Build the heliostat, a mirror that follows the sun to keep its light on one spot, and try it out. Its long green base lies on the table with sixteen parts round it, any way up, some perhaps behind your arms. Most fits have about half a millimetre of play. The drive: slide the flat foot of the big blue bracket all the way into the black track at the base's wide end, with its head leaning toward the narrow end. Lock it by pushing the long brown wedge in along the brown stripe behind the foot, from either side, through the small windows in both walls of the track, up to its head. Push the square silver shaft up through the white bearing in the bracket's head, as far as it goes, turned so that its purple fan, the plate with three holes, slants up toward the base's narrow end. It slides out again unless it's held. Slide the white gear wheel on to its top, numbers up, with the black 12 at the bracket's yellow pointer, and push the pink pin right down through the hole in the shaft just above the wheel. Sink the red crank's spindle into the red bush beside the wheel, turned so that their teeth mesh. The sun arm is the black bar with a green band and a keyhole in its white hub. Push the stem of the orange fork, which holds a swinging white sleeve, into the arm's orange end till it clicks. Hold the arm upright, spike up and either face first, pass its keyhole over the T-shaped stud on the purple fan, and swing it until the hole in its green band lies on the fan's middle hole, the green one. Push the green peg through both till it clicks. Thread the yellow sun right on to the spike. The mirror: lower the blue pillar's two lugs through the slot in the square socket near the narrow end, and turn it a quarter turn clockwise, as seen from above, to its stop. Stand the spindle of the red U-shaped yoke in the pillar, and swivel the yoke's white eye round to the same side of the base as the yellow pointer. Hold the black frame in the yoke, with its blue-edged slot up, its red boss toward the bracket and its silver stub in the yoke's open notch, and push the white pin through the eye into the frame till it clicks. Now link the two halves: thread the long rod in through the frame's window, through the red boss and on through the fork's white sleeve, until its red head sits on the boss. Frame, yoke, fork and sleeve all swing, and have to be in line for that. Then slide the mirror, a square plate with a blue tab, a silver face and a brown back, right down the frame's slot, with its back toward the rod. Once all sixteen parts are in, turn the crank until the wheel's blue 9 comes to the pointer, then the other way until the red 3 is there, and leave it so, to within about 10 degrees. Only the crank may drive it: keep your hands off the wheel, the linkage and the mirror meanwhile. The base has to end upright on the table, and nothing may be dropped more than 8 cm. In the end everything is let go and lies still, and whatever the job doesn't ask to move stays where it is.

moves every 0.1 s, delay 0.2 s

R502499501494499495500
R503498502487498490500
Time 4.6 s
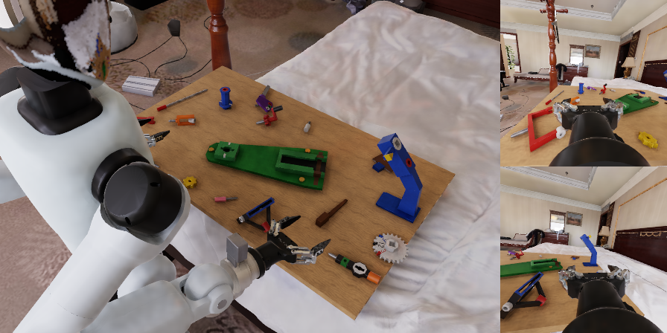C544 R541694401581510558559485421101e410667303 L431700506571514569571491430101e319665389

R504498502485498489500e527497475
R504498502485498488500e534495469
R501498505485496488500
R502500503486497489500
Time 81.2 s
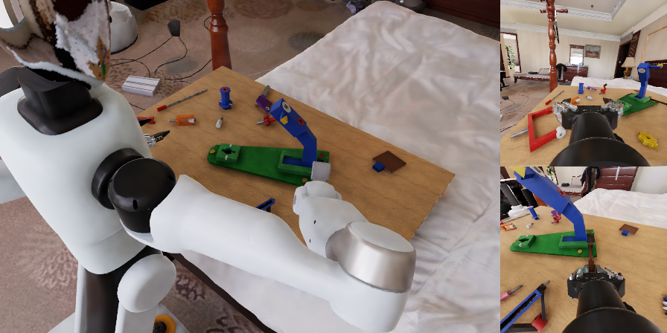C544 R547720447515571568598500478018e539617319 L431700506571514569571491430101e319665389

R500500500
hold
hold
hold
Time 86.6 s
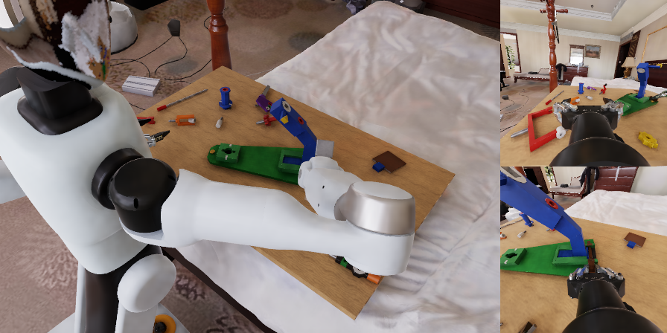C544 R552720467516571569597500477018e546617338 L431700506571514569571491430101e319665389

R499497503
R499497503
R499497503
R499497503
R499497503501499500516
R499497503501499500516
R499497503501499499513
R501499500
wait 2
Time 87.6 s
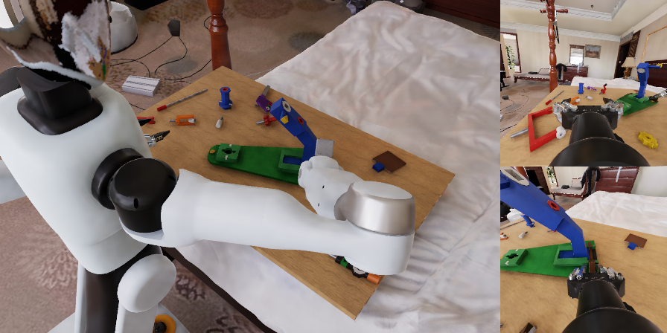C544 R552719468515570569598500478032e546617338 L431700506571514569571491430101e320665389

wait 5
R499494494 L510498503498497502460
R497488488 L520496506495494503460
R496483483 L531489510495494502460e506530527
R495481481 L534491515495494503461e509538539
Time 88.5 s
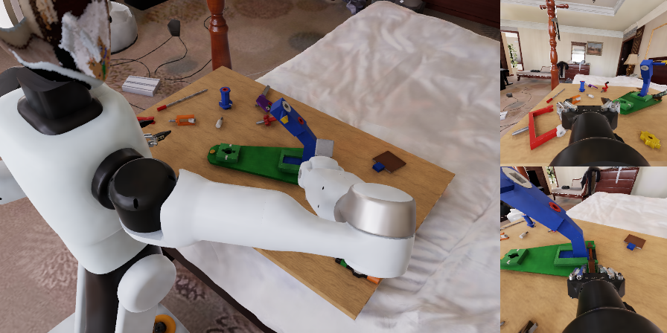C544 R551716465516570570598500478032e545616334 L434701507567519572574491434072e322669392

R495482482 L534492513496496502473
R496490491 L533493515497496501486
R498497498 L532498518496495502500e532542536
L532499520496495502500e533539543
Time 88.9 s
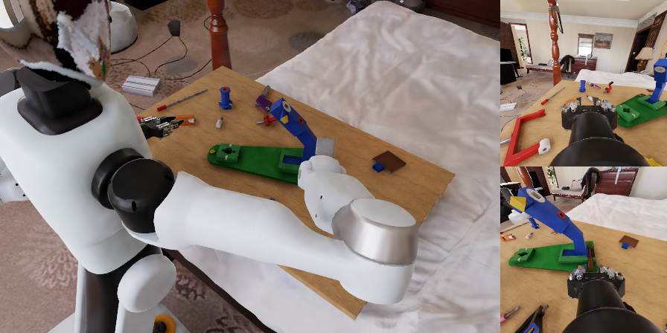C544 R550710459516570570598500478032e542614326 L446699514559528576580491441034e330684403

L533500520497497503500
L532502521497496502500
L531503521496495502500e542526537
L530505521496496502500e539520542
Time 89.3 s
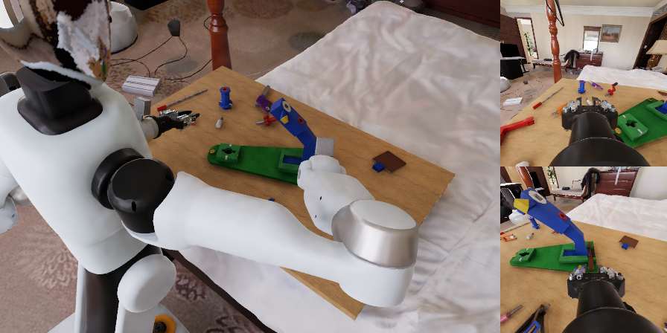C544 R550710459516570570598500479032e542614326 L458700522552534578585491448034e345699417

L531502523498497503500
L530505523497496503500
L530505522496496502500e541509534
L529507522496496502500e535505538
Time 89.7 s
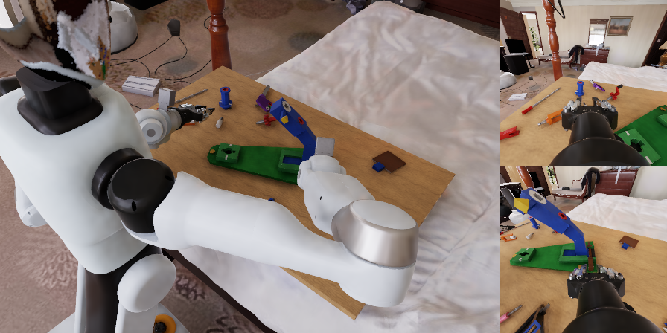C544 R550710459516570570598500479032e542614326 L470701532545540580588492454034e363706430

L528505524497497503500
L529507523497497503500
L528507524497496502500e535497531
L528509524497496502500e531494533
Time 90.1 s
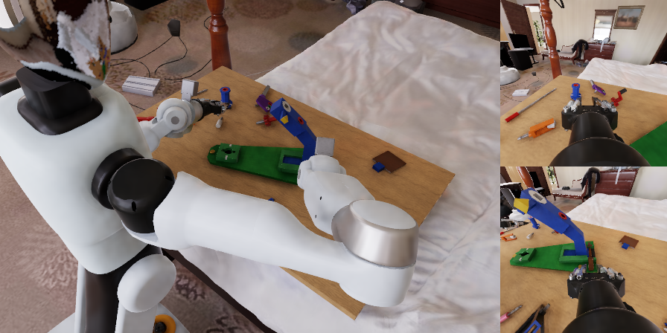C544 R550710459515570570598500479032e542614326 L481703541540545580591492459034e379708442

L527507525498497503500
L527509525497497503500
L527509524496497502500e529488530
L526510524497497502500e524485535
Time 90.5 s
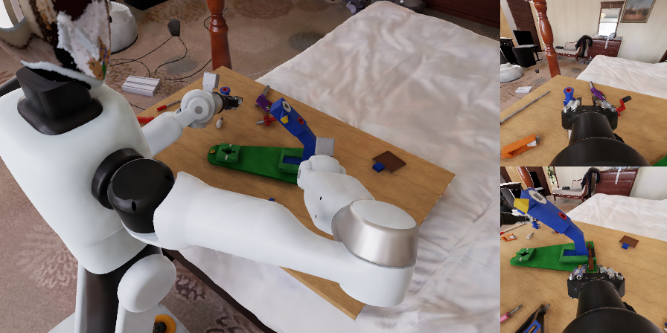C544 R550710459515570570598500479032e542614326 L492706551534549580593494464034e392706454

L523507527499497503500
L522509523498497503500
L516507515498498502500e513486523
L511507512e503487525
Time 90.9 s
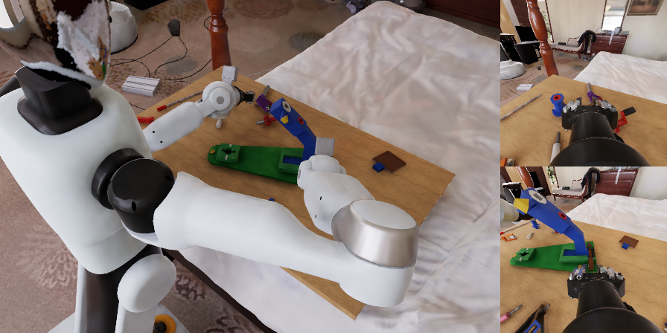C544 R550710459515570570598500479032e542614326 L502709561529553579595495469034e402700464

L507506515
L507507513499499501500
L506507511e501488519
L506505508e497487522
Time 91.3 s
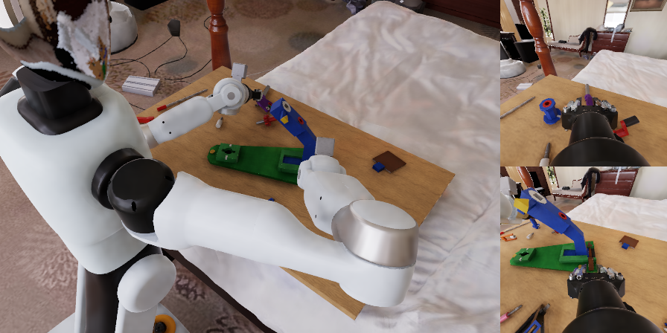C544 R550710459515570570598500479032e542614326 L506712566528555579595496470034e405696471

L502503509
L503503507
L504503506e499489516
L504503506e498487519
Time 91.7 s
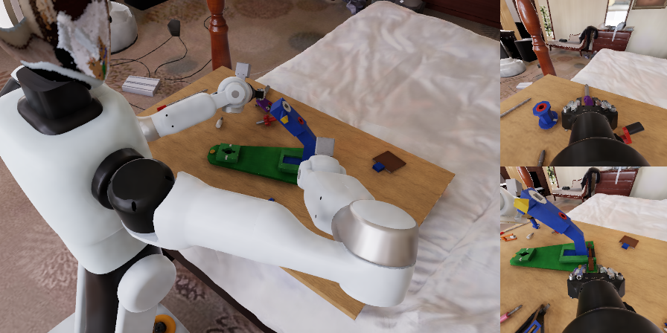C544 R550710459515570570598500479032e542614326 L508713568528555579595495470034e406692477

L501501508501499502500
L500502504
Le500497504
Le498497504
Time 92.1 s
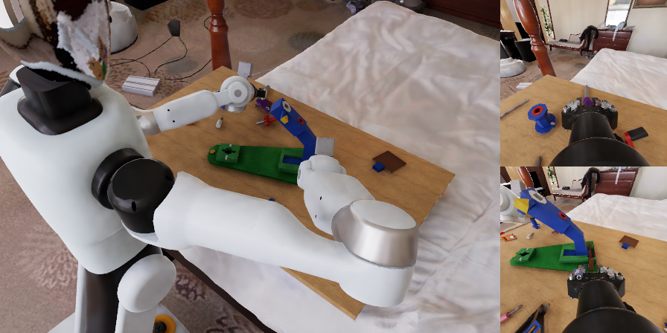C544 R550710459515570570598500479032e542614326 L509714570527555579596496471034e405689481

hold
hold
hold
hold
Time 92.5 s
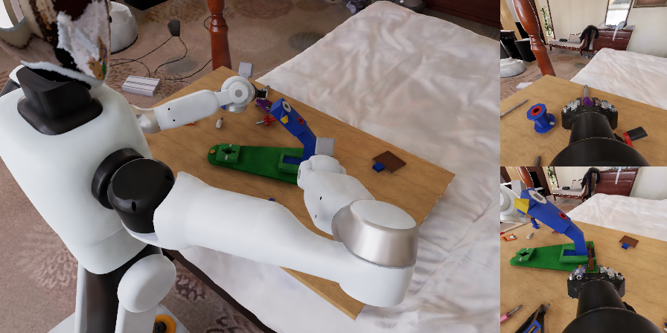C544 R550710459515570570598500479032e542614326 L509714570527556579596496471034e406688482

L503507511
L505512519
L503513518499500501500
L504511513e503488512
L506509511e502488512
L503507513
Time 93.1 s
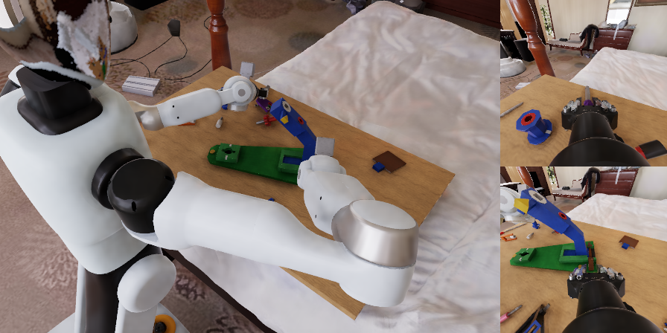C544 R550710459515570570598500479032e542614326 L512719577527556578595495471034e408686485

L502507509
L502506506
L503503502
L503503502e500495506
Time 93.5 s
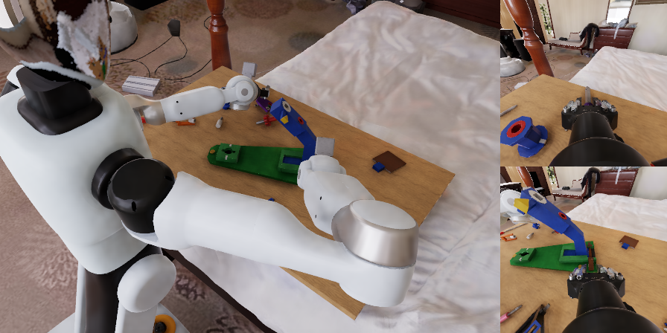C544 R550710459515570570598500479032e542614326 L512721581526556578596496471034e409682488

L504503504e500493507
L502503507
L501504506
L501503503
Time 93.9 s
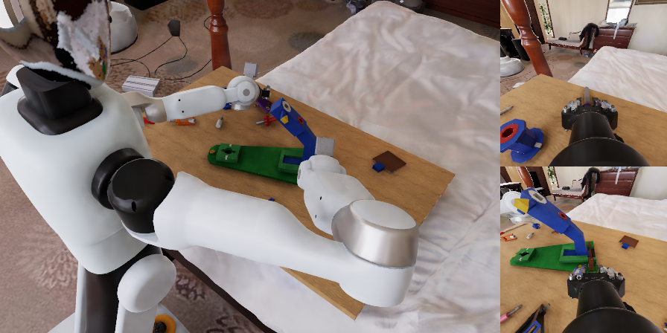C544 R550710459515570570598500479032e542614326 L513722583527556578595496471034e410681489

hold
L502500498
L502500498
L502500498
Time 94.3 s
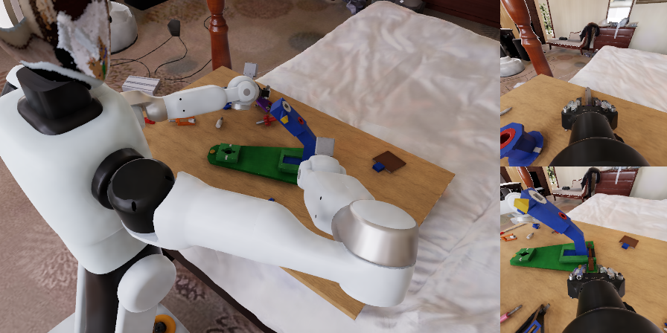C544 R550710459515570570598500479032e542614326 L513723584526556578596496471034e410680489

L502500498
L502500499
hold
hold
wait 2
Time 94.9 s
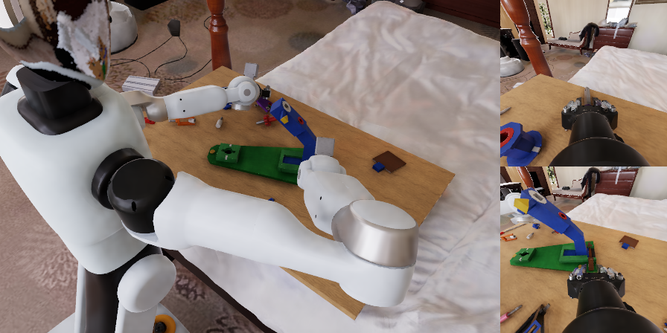C544 R550710459515570570598500479032e542614326 L513723584527556578595496471034e410680489

L500500500500501500466
L500500500500501500466
L498500500500500501478
L498500501500500501480
L499500501500500500480
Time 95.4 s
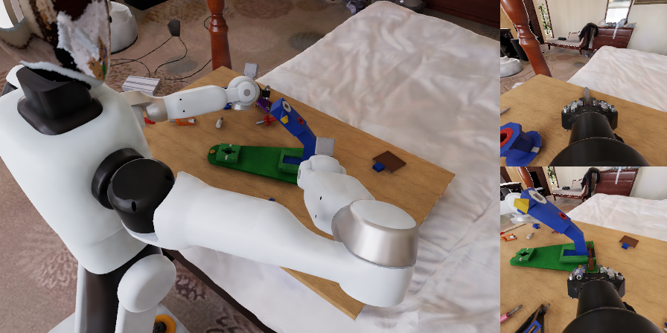C544 R550710459515570570598500479032e542614325 L514723583527556578595496470021e410680489

L500500500500500500480
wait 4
R501489498499498500496 L499488500
R502478496499496499500 L499476500
R506460497499493497500 L499464491499507499490
R505451496498490497500 L498459480498514499490
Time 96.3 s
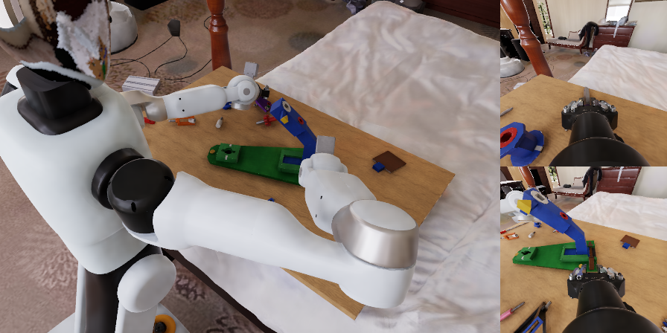C544 R550707458513571569598499482030e541613323 L512720583526557578595497470021e407680490

R505450500500490497500 L495469479498515499490
R503457501500491497500 L497479479498513499490e464490516
R501462501499491496500 L497486479498512499490e466485517
R498461504498489496500e498480503 L496486480499514500490
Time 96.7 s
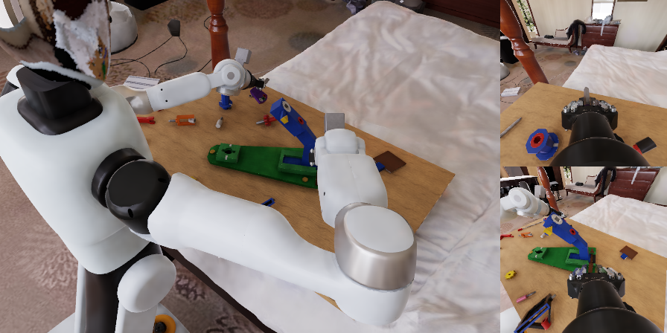C544 R549690456505573568600496497029e538609318 L511710575540561569588495453021e396678495

R494462507498488496500e499475508 L496487477498515500490
R496468507498490495500 L495489480498512500490
R491472508498489496500 L495489479497513499490e469475515
R485472511497486496500 L495488476497515499490e465468518
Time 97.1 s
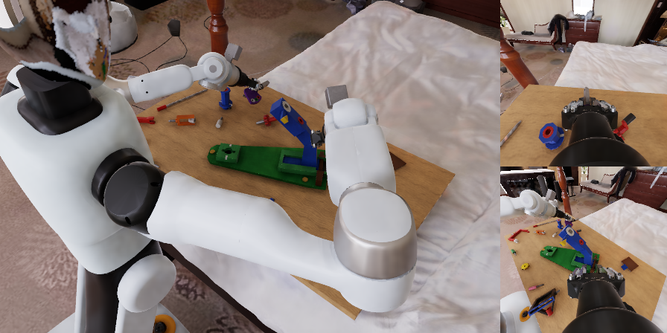C544 R546675458497575566599491514029e537601320 L509706566552563558577494437021e383672500

R490477510498490496500e498471517 L492488486500511501490
R488480513499490496500e496466520 L495490481498512501490
R482481514497487496500 L496490474496516500490
R486484512498490497500 L495489483498511499490e478472510
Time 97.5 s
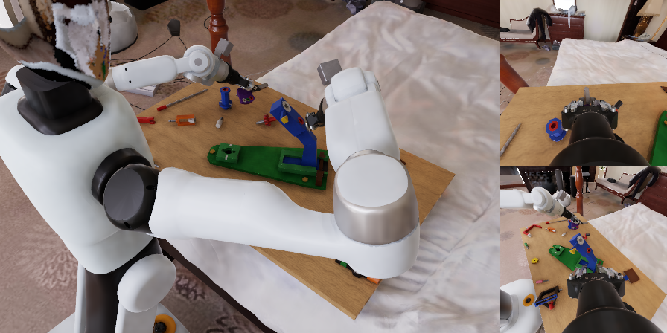C544 R539666462489578562594488531029e538592327 L507703557562566543564491423021e372663505

R485487514498490497500 L494490485499511500490e481469510
R478488518497487496500e493468531 L495491477498515500490
R480489518499489496500e491468529 L494492483498511500490
R482494516498490496500 L495492484498510500490e488477505
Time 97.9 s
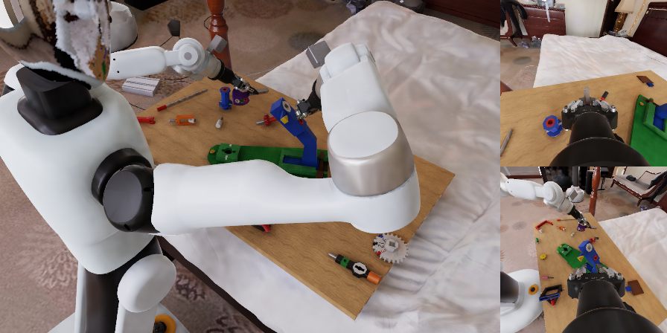C544 R530661469482581556586486548029e536583337 L505700548569567527547487413021e364654508

R477499517497489497500 L496490479498513500490e488469507
R474498520498489497500 L493490483498512500490
R475502521498490497500 L494492483498512500490
R474506522498490497500e491485537 L494493481498512501490e494476504
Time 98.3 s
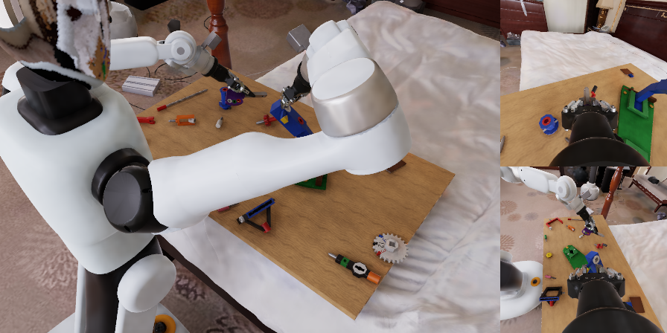C544 R521659475478584550577484561029e533573350 L502696540572568513532484407021e359645509

R472508522498490497500e490486538 L494492483498512501490e496474504
R474510520498491497500 L494491484498512500490
R474512521499492498500 L494492484498512500490
R474514521499492498500 L494492483497512500490
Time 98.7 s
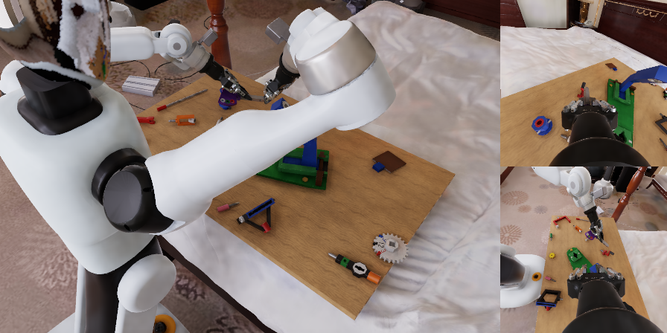C544 R509662484475586544567483572029e531569364 L500694531573569496514480403021e357637511

R477518521499494499500 L494492483497512500490
R480522520499496499500 L493492483497512501490e502482503
R482523518499496499500 L494492484498511501490e504480503
R489512510 L494490481498514500490
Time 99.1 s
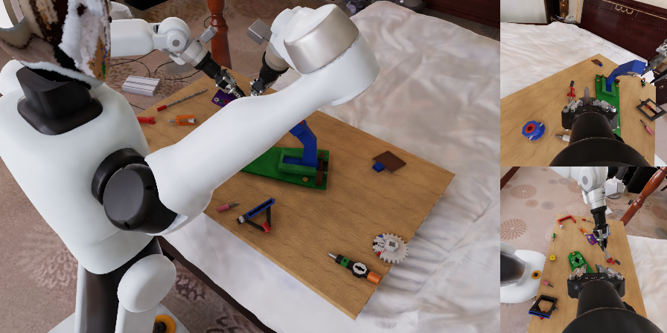C544 R500670492473588540561483578029e529570376 L497691522570569479496475403021e358632511

R497502504 L493490473496518500490
R501498502 L497493485498510500490
R501499502 L498493488498508500490
R501499502 L496492482497512500490e510483504
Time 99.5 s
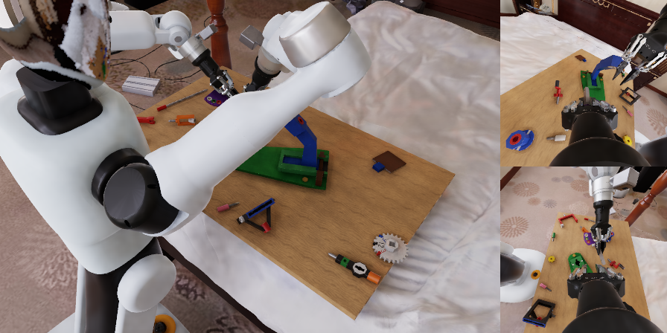C544 R497673494472588538559484579029e528571382 L494688514564568464478472407021e360627513

R501499502 L497491483498512499490e512481504
L498496493500506500490
L498498494499505500490
L499496490499506500490
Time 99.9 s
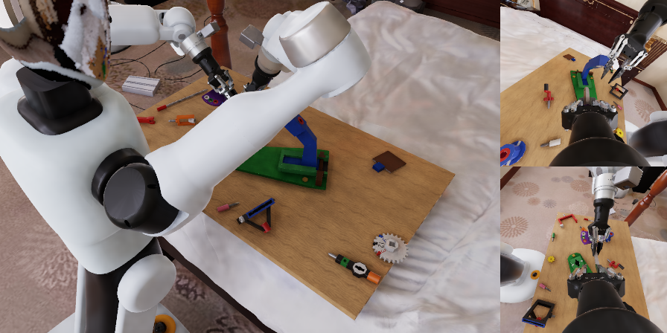C544 R497673494472588539559483579029e528571382 L492686508558567453465469412021e363622514

L500495491499505500490e508488502
L500495492499505500490e507486501
L498496494499505500490
L499497494499505500490
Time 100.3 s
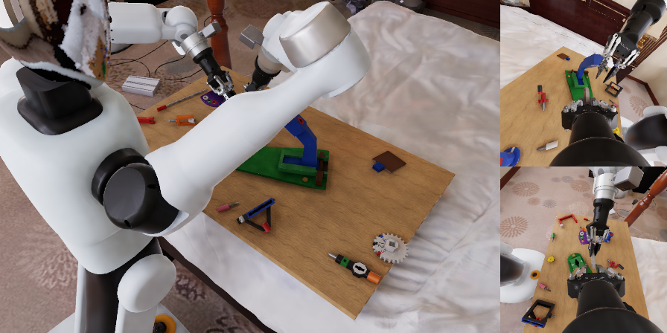C544 R497673495472588539558483579029e528571382 L491685504554566448458467415021e365620514

L499497494499504500490
L500496495500503499490
L501497498e504491500
L501498499e504491500
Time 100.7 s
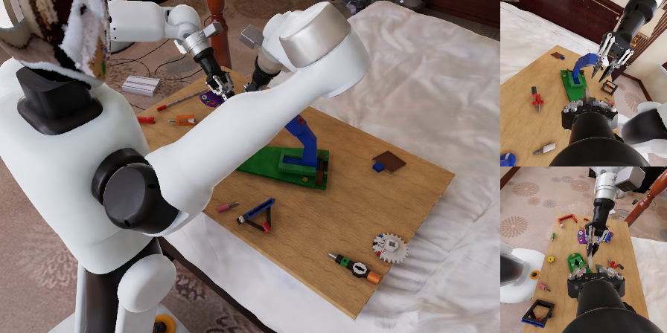C544 R497673495472588539558483579029e528571382 L490684502551565444454466418021e367618514

hold
L501499499
L502498498
L501499499
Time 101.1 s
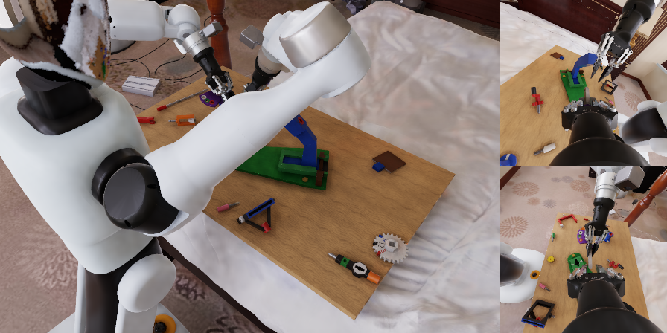C544 R497673495472588539558483579029e528572382 L490684502551565444454466418021e367616514

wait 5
R496512505
R493521509
R492521506
R494516506
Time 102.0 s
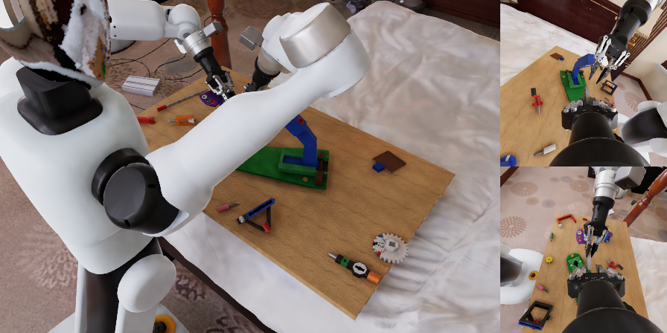C544 R496677497472588539559483579029e529573384 L490683502551565444453466418021e367616514

R495514506
R494513504
R495510504
R496508503
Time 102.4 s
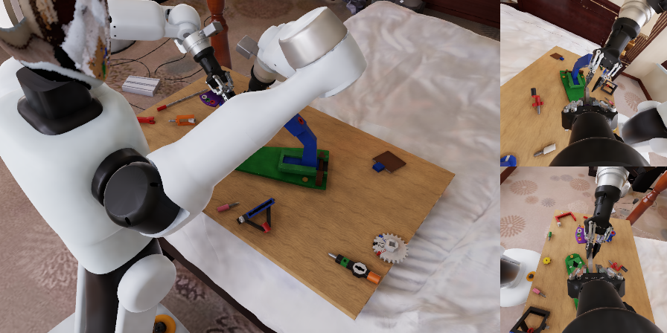C544 R494683499472588539559483579029e529576389 L490683502551565444453466418021e367616514

R497505502e504507502
R497505502e504507501
R497505502
R498507502
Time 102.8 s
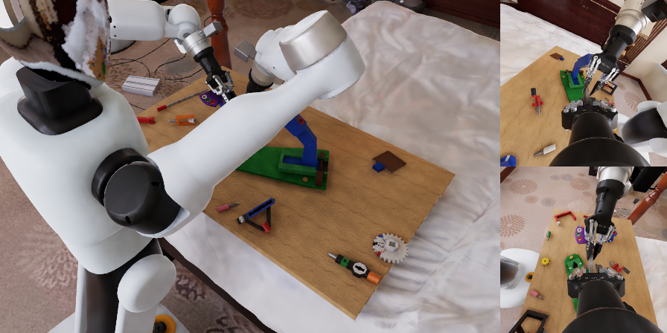C544 R493685500472588539558483579029e529578390 L490683502551565444453466418021e367616514

R498507502
R498505501
R499502500
hold
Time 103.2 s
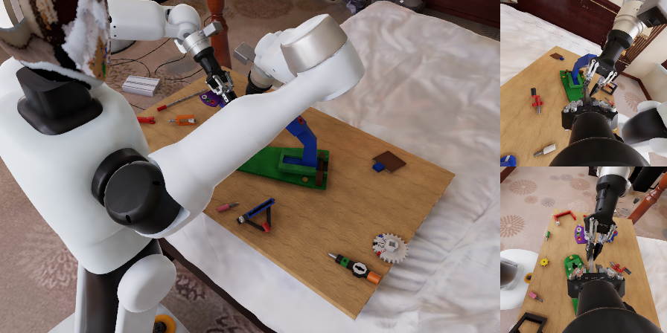C544 R492687501472588539559483579029e530580391 L490683502551565444453466418021e367616514

hold
hold
R499500500500501500471
R500500500500501500471
R499500499500500501482
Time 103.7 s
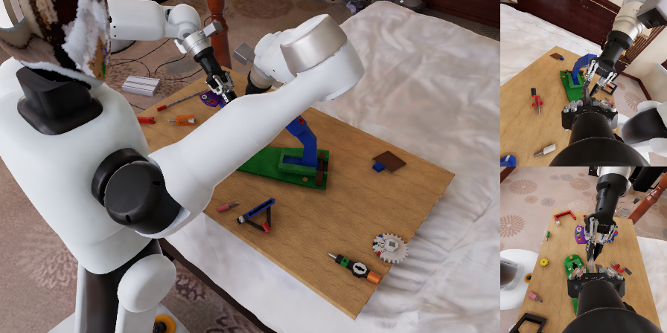C544 R493687501473588540559483579018e530580392 L490683502551565444453466418021e367616514

R499500500500500501487
R499500500500500500487
R500500500500500500487
hold
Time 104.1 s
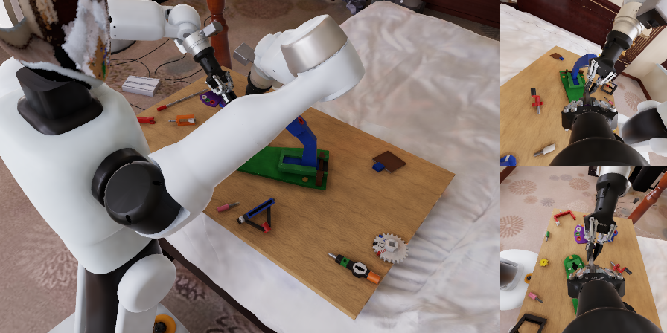C544 R492687501472588539559483579014e530580392 L490683501551565444453466418021e367616514

hold
hold
hold
L500500500500500500516
L500500500500500500516
L500500500500500500513
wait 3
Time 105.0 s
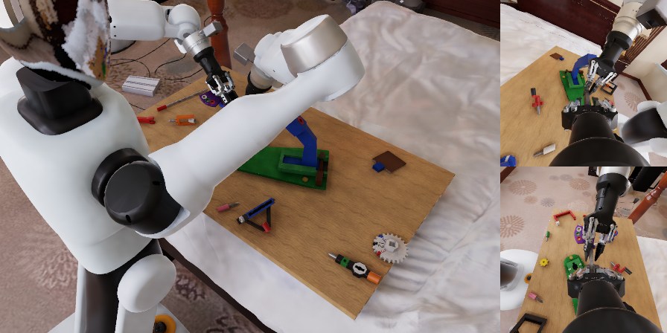C544 R492687501472588539559483579014e530580392 L490683501551565444453466418035e367616514

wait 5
L496495505
L491489509
L487484516
L485483519
L485483520e494487497
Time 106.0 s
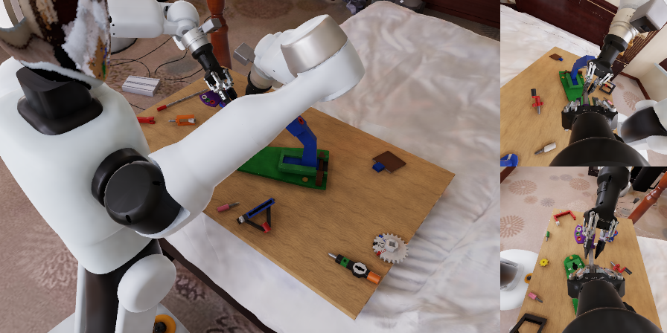C544 R492687501472588539559483579014e530580392 L488679503551565443452466419035e366614514

L485483520e495486497
L485483520
L485484520
L491490513
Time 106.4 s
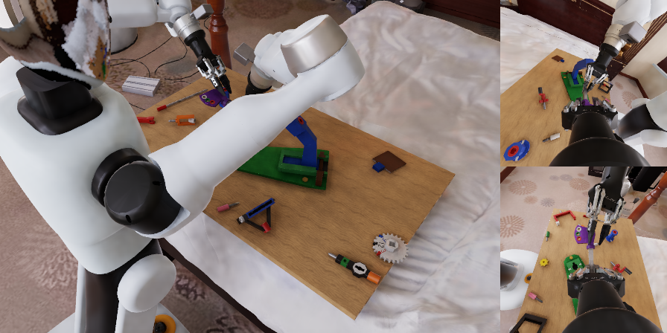C544 R492687501472588539559483579014e530580392 L482672510550565443452466419035e363611513

L497497507
L498501502
L498502502
L498502502
